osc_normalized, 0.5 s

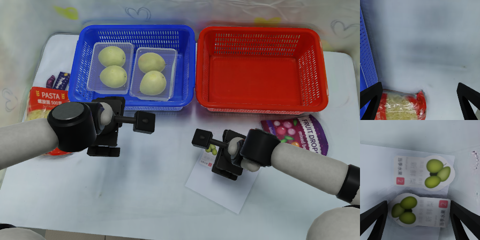R 298 -85 27, 6 24 -97, 96 -29 -1, 72. L 312 188 166, 3 2 -100, -100 -1 -3, 89. Camera 88 -14 826, 37 6 -93, 5 -100 -5

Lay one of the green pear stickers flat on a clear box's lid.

[0.069, 0.022, 0.292, -0.008, -0.006, 0.041, -0.56, 0.000, 0.000, 0.000, 0.000, 0.000, 0.000, -0.98]
